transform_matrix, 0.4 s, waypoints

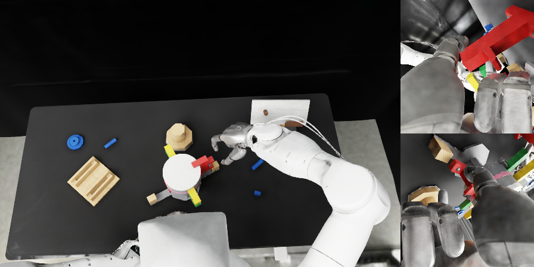R 488 -133 114, -20 34 -92, -95 -31 9, 41, tips -58 -66 200, -54 -116 199, -30 -76 98, -10 -80 91, 9 -86 81. L 261 3 77, -4 -94 -35, 97 5 -25, 41, tips -48 71 195, -48 121 195, -25 80 97, -5 82 92, 13 87 82. Camera 69 -34 1240, 41 -3 -91, -10 -99 -2
right matrix: 0.253 -0.947 -0.200 0.488 -0.888 -0.309 0.339 -0.133 -0.383 0.092 -0.919 0.114; gripper: 0.041; thumb: -0.058 -0.066 0.200; index: -0.054 -0.116 0.199; middle: -0.030 -0.076 0.098; ring: -0.010 -0.080 0.091; little: 0.009 -0.086 0.081
left matrix: -0.253 0.967 -0.042 0.261 0.350 0.051 -0.935 0.003 -0.902 -0.251 -0.351 0.077; gripper: 0.041; thumb: -0.048 0.071 0.195; index: -0.048 0.121 0.195; middle: -0.025 0.080 0.097; ring: -0.005 0.082 0.092; little: 0.013 0.087 0.082

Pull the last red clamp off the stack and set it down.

right matrix: 0.252 -0.947 -0.201 0.488 -0.888 -0.309 0.340 -0.133 -0.383 0.093 -0.919 0.115; gripper: 0.044
left matrix: -0.263 0.965 -0.013 0.273 0.397 0.096 -0.913 0.018 -0.879 -0.245 -0.409 0.144; gripper: 0.044
